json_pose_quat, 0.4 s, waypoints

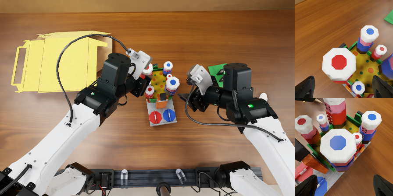R 291 -111 172, 46 59 -66, 77 -64 -4, 65. L 346 40 190, 62 -47 -63, -61 -80 0, 64. Camera 61 29 791, 31 -1 -95, -2 -100 0
{"right": {"position": [0.291, -0.111, 0.172], "rotation": [0.191, -0.830, -0.378, -0.362], "gripper": 0.065}, "left": {"position": [0.346, 0.040, 0.190], "rotation": [0.136, 0.856, -0.289, 0.406], "gripper": 0.064}}

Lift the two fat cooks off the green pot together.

{"right": {"position": [0.296, -0.104, 0.188], "rotation": [0.191, -0.814, -0.395, -0.380], "gripper": 0.064}, "left": {"position": [0.346, 0.040, 0.191]}}
